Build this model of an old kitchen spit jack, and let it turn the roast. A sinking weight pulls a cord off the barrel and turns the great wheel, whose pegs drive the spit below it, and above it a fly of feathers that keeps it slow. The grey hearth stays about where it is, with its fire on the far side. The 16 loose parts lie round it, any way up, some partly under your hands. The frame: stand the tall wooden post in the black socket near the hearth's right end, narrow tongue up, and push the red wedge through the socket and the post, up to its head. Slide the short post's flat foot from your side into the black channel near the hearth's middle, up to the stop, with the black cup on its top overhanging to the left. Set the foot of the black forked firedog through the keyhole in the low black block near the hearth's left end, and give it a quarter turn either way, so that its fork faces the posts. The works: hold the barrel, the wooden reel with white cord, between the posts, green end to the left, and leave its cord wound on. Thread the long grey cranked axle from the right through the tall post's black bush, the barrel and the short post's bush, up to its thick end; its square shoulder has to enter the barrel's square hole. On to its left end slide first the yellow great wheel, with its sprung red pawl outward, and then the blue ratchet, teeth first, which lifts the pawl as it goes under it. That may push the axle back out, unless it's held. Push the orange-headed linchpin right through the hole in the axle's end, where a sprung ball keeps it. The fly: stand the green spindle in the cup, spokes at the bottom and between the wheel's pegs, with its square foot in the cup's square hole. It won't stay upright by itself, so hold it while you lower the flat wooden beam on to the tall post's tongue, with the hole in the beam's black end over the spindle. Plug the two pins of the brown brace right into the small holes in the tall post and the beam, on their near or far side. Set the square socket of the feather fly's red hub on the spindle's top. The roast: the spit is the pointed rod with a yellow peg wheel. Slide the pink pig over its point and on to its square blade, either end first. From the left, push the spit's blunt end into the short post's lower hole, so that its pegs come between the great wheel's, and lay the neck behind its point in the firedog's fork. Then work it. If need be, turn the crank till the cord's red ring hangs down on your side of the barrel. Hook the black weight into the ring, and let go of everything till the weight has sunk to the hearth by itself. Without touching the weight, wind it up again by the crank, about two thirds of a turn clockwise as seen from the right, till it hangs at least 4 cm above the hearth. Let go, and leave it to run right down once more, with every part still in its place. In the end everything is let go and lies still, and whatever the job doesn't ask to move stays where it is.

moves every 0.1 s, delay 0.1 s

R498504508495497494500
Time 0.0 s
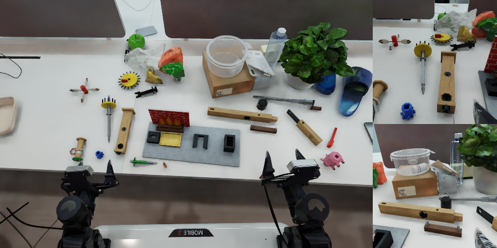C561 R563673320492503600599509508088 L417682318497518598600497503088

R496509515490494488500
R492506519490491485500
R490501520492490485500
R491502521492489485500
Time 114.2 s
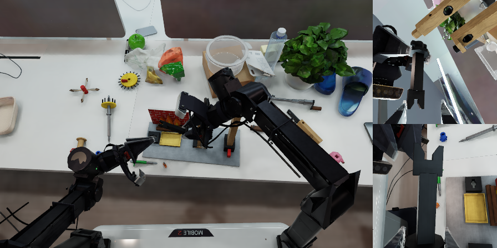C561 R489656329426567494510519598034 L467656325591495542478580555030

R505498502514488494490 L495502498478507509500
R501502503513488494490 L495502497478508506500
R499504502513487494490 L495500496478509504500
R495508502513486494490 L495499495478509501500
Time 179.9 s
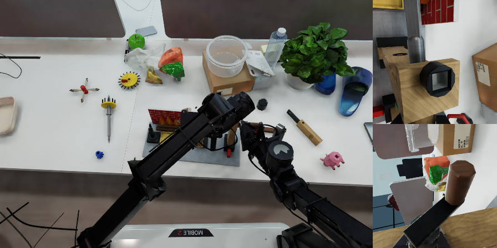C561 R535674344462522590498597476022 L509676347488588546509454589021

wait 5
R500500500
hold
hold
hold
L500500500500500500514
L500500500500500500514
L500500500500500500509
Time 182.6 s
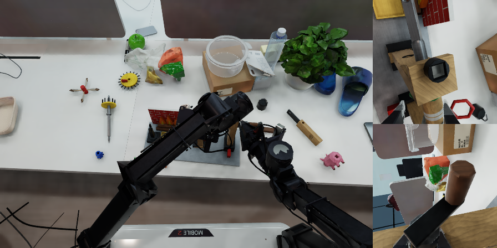C561 R535674344462522590498597476022 L506669343492589546526458587034

L467481511502516503510
L474496511500515505506
L477498513501515504509
L474498516502516504508
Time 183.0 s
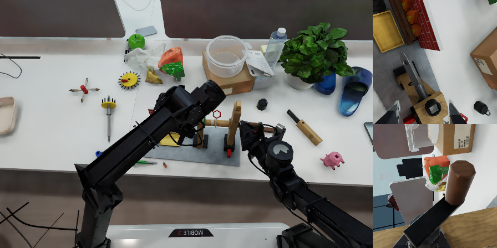C561 R535674344462522590498597476022 L492662346496588548542458580045

L474499517502515504505
L475501520502515504508
L476503520502515505508
L477504521503514505505
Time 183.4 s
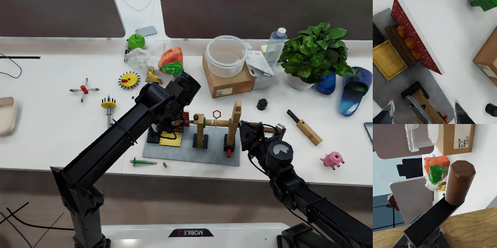C561 R535674344462522590498597476022 L481663352499587549557460572056

L477505522504514505508
L478506523504515504507
L477506525504514505500
L477506526505514505507
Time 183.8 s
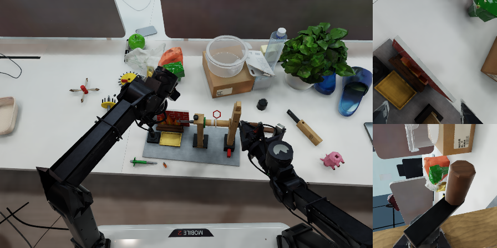C561 R535674344462522590498597476022 L469666360500586552570463561065

L478507526505514505507
L478507526505513505500
L480508527506513506507
L480510528506513507506
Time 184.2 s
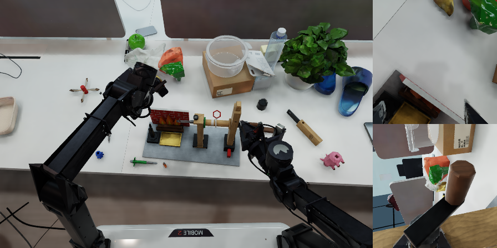C561 R535674344462522590498597476022 L458670369501584555581467549072

L481511528505513506500
L481513528505512506507
L481514529505512507507
L482514530505512507500
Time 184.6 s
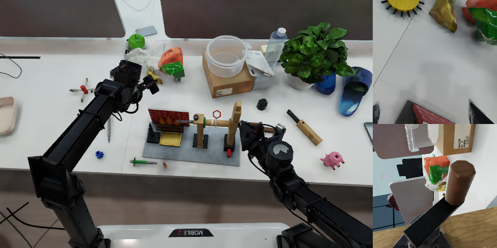C561 R535674344462522590498597476022 L449675378501581559589472536081

L483515530505512507505
L483515530506511507500
L484514531506511507500
L484514532506510507500
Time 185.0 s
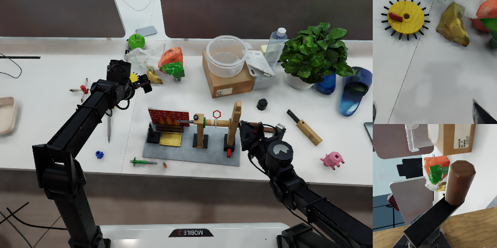C561 R535674344462522590498597476022 L440682388501578562595480524086

L485515532506510507500
L485514532506510507500
L487515532506509507500
L488516532506508506500
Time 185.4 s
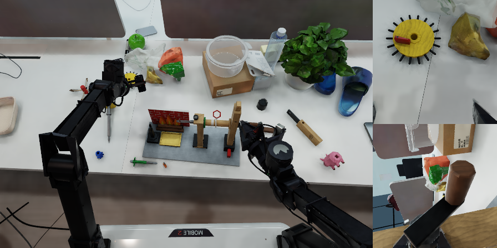C561 R535674344462522590498597476022 L432689398500576565598489514086

L490515530505508506500
L494508522504506504500
L497506519504505502500
L499505518504504501500
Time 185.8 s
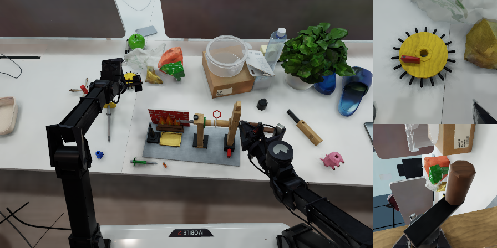C561 R535674344462522590498597476022 L427696407498574567600496507086

L498507517504504501500
L499506514503503501500
L500503513503503501500
L501501512503503500500
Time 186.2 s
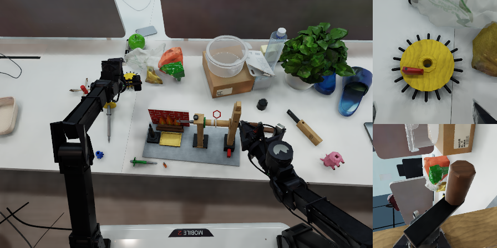C561 R535674344462522590498597476022 L425700411498573568600498504086

L501501511503503500500
L500502510502502500500
L500502509502502500500
L501502508502502500500
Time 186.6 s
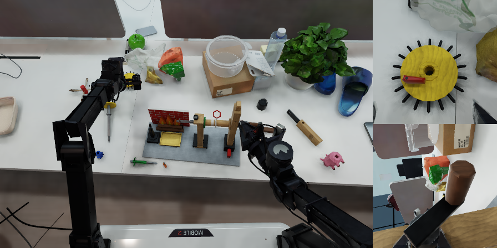C561 R535674344462522590498597476022 L424701414498572569600500503086

L502500506
L503498505502502499500
L503497505502502499500
L503497504
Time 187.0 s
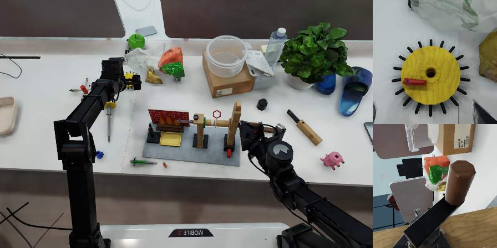C561 R535674344462522590498597476022 L424702415498572569600500502086

L503498504
L503498503
L502498503
L501498502
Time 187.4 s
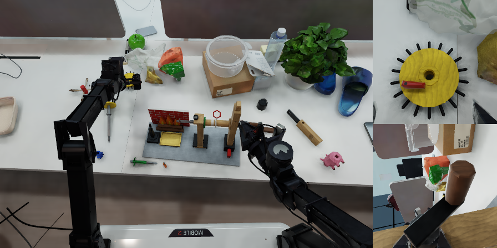C561 R535674344462522590498597476022 L424702415499572570600500501086

hold
hold
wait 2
L501507508
L502512514501500500500
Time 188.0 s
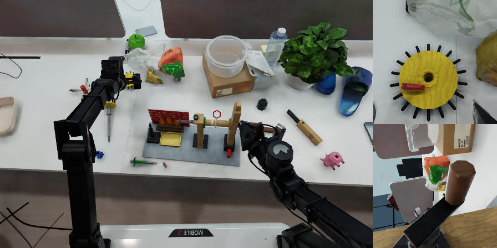C561 R535674344462522590498597476022 L425702416500571571600499501086

R500500500 L502516513
L502513511
L502505507
R501500500 L501505504
